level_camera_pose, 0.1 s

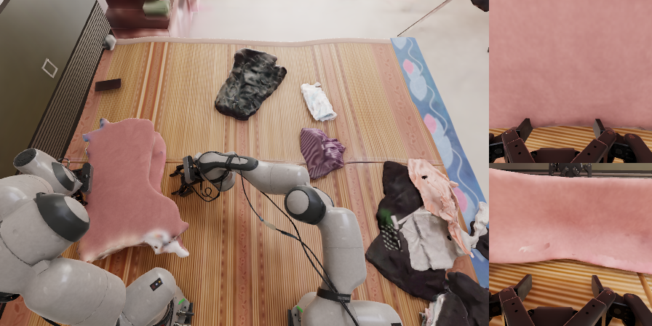R -326 1103 424, -90 40 -20, -22 -1 98, 89. L -658 1039 353, 1 100 0, 18 0 -98, 89. Camera 1134, 1 90 44, 100 -2 0
R418776356410540480478499598089 L335760338501600500518500402089

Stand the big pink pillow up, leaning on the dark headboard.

R409771352410539479478501597089 L335765338500600500519500402089
